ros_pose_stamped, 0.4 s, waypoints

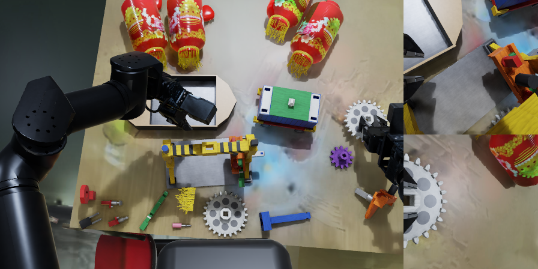R 463 -456 54, 70 1 -71, 2 -100 0, 30. L 453 52 103, -17 -31 -93, -85 52 -2, 24. Camera 155 20 1162, 24 0 -97, 0 -100 0
right_pose: {position: {x: 0.4627, y: -0.4561, z: 0.0543}, orientation: {x: -0.925, y: -0.008, z: -0.379, w: 0.002}}
right_gripper: {position: 0.0298}
left_pose: {position: {x: 0.4532, y: 0.0525, z: 0.1028}, orientation: {x: 0.481, y: -0.858, z: 0.095, w: 0.154}}
left_gripper: {position: 0.0243}

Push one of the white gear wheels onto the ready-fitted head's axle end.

right_pose: {position: {x: 0.4656, y: -0.4568, z: 0.0751}, orientation: {x: -0.924, y: -0.006, z: -0.383, w: 0.001}}
right_gripper: {position: 0.0000}
left_pose: {position: {x: 0.4531, y: 0.0527, z: 0.1026}, orientation: {x: 0.482, y: -0.857, z: 0.096, w: 0.154}}
left_gripper: {position: 0.0256}
